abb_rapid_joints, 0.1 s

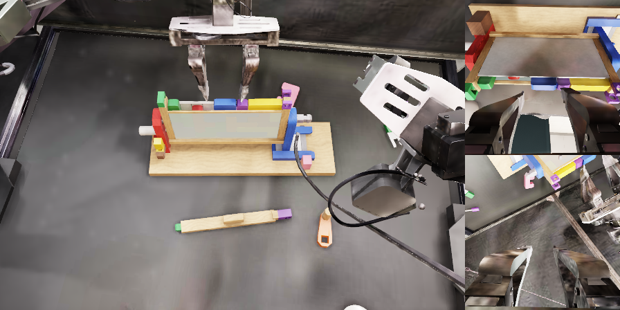R joints 10 -22 30 -55 79 -53, 137 -182 301, 76 25 -60, 9 88 47, 27. L joints 32 36 -36 -25 100 -72, 177 13 181, -47 -5 -88, 12 -99 -1, 45. Camera -168 -42 699, 42 5 -90, 11 -99 -1
T_ROB_R: MoveAbsJ [9.8,-21.8,29.7,-54.7,78.6,-52.8], vmax, fine, tool0;
T_ROB_R: g_MoveTo 27.4;
T_ROB_L: MoveAbsJ [32.1,36.0,-35.9,-25.1,99.6,-72.0], vmax, fine, tool0;
T_ROB_L: g_MoveTo 44.9;

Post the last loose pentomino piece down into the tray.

T_ROB_R: g_MoveTo 27.2;
T_ROB_L: MoveAbsJ [33.3,37.6,-44.3,-26.2,105.5,-73.8], vmax, fine, tool0;
T_ROB_L: g_MoveTo 46.0;
